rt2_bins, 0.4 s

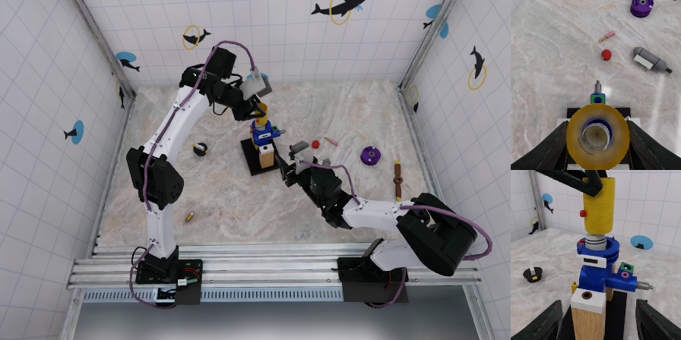R 304 -54 193, 85 52 -9, 52 -85 0, 50. L 419 19 263, 22 -67 -71, -96 -29 -3, 39. Camera -174 2 945, 49 4 -87, 0 -100 -4

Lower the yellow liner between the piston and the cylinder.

0 128 128 128 128 128 128 117 128 128 127 128 128 128 178
